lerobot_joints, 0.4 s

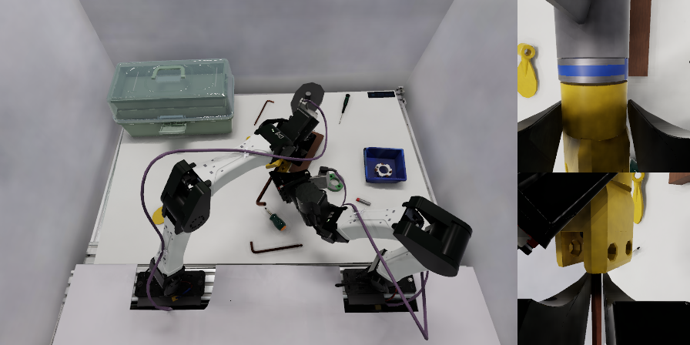R joints 55 84 27 42 33 88, 285 -9 151, 92 34 -21, -13 -25 -96, 10. L joints -50 118 105 -40 -21 -11, 370 -51 152, 64 -19 -75, -47 -87 -18, 64. Camera -167 25 946, 50 2 -87, -1 -100 -2
{"right_j1.pos": 54.7, "right_j2.pos": 84.0, "right_j3.pos": 27.3, "right_j4.pos": 42.0, "right_j5.pos": 33.5, "right_j6.pos": 87.9, "right_grip.pos": 12, "left_j1.pos": -50.4, "left_j2.pos": 117.8, "left_j3.pos": 104.9, "left_j4.pos": -40.0, "left_j5.pos": -21.3, "left_j6.pos": -10.8, "left_grip.pos": 78}

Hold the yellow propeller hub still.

{"right_j1.pos": 54.8, "right_j2.pos": 84.0, "right_j3.pos": 27.4, "right_j4.pos": 42.3, "right_j5.pos": 33.5, "right_j6.pos": 88.0, "right_grip.pos": 0, "left_j1.pos": -45.9, "left_j2.pos": 112.9, "left_j3.pos": 98.3, "left_j4.pos": -34.4, "left_j5.pos": -8.0, "left_j6.pos": -15.4, "left_grip.pos": 70}
